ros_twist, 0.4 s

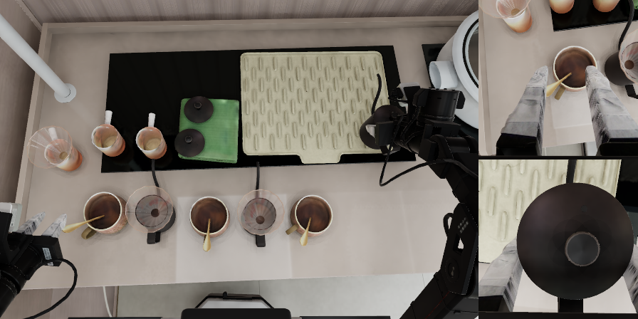R 473 -348 103, 55 7 -83, 12 -99 0, 74. L 239 323 223, 74 -6 -67, -8 -100 0, 33. Camera 154 -1 853, 30 -1 -95, 0 -100 1

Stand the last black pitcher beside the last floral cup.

right_twist: {linear: {x: -0.001, y: 0.002, z: -0.001}, angular: {x: 0.00, y: 0.00, z: 0.00}}
right_gripper: {position: 0.033}
left_twist: {linear: {x: 0.000, y: 0.000, z: 0.000}, angular: {x: 0.00, y: 0.00, z: 0.00}}
left_gripper: {position: 0.034}
